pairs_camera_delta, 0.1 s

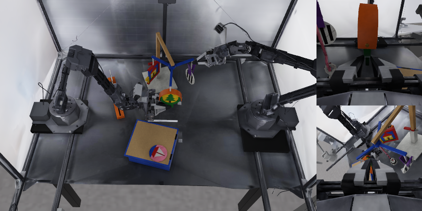R 149 -177 1161, -88 20 43, 35 -34 88, 0. L 49 -3 1298, 100 3 -3, -4 82 -58, 14. Camera 1206, 0 -57 -82

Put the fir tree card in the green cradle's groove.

R: position x=-20 y=-39 z=+25 rotation rx=+11.0 ry=+11.8 rz=-12.4 | L: position x=-1 y=+4 z=+3 rotation rx=+0.5 ry=-0.4 rz=+0.9 grip=+22
